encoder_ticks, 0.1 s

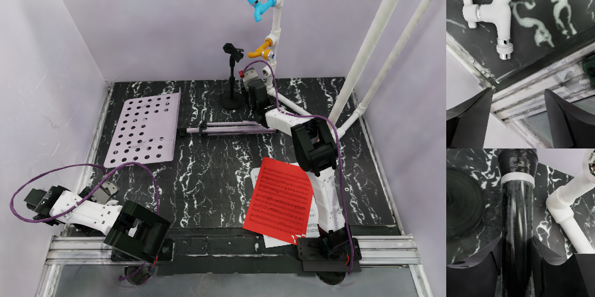R joints 25 133 97 11 19 -11, 602 -99 80, 91 7 -40, 20 -93 31, 31. L joints 71 58 43 -69 19 110, 80 460 93, 33 -1 -94, -61 -77 -20, 58. Camera -177 19 949, 52 2 -86, 0 -100 -2
2330,3565,3155,2168,2259,1925,31,2854,2708,2541,1259,2262,3300,58

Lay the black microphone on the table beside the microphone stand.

2314,3599,3194,2140,2235,1970,0,2854,2708,2541,1259,2262,3300,59
